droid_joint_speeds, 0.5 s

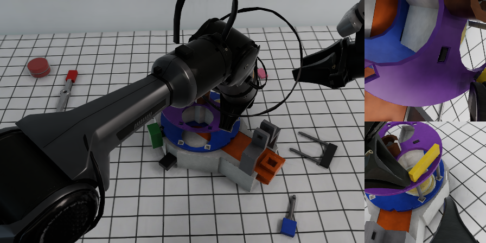R joints -6 108 -80 65 59 -89, 454 -162 189, 37 76 -53, 82 -53 -20, 42. L joints -44 123 -110 9 51 -111, 431 -56 142, 48 -23 -84, 77 -35 54, 1. Camera 17 48 581, 64 1 -77, -1 -100 -2

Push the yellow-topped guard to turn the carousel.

[0.00, 0.00, 0.00, 0.00, 0.00, 0.00, 0.57, -0.03, -0.17, 0.15, 0.02, 0.03, -0.03, 0.98]
